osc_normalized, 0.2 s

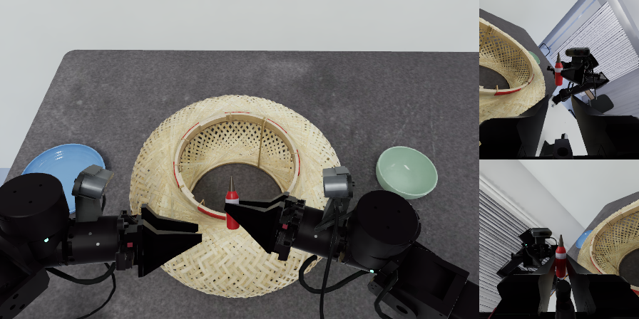R 185 1 292, 33 94 -4, 63 -25 -74, 17. L 152 59 282, 13 -97 -18, -61 -23 76, 40. Camera 0 0 700, 54 -1 -84, -1 -100 1

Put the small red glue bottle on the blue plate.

[0.000, 0.001, -0.003, -0.006, 0.005, -0.005, 1.00, 0.002, 0.000, 0.002, 0.000, 0.000, 0.000, 0.10]
